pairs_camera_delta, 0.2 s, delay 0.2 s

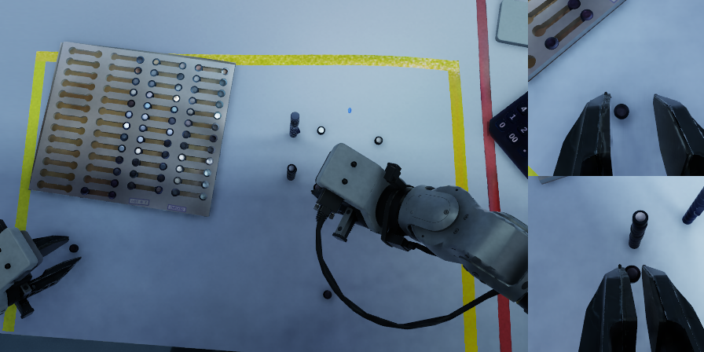R 69 15 638, -61 -17 77, 47 -86 19, 9. L -244 94 661, 61 -30 73, 59 79 -17, 24. Camera 689, -3 -19 -98

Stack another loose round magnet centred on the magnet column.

R: position x=-7 y=-13 z=-9 rotation rx=+2.2 ry=-1.2 rz=+0.1 grip=-9 | L: position x=-13 y=+4 z=+1 rotation rx=-0.5 ry=-0.4 rz=-0.8 grip=+1
